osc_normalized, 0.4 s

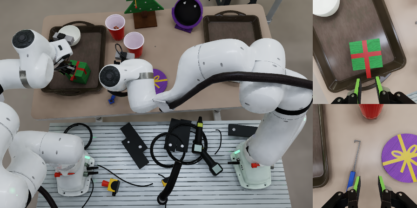R 303 144 76, 37 -4 -93, -16 -99 -2, 42. L 343 391 137, 17 -5 -98, -30 -95 -1, 32. Camera -223 25 1105, 38 -1 -93, -6 -100 -1

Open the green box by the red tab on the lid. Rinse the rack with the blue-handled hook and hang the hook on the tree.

[-0.113, 0.216, -0.025, -0.067, -0.149, -0.173, 0.04, 0.000, 0.000, 0.000, 0.002, -0.004, 0.002, 0.26]
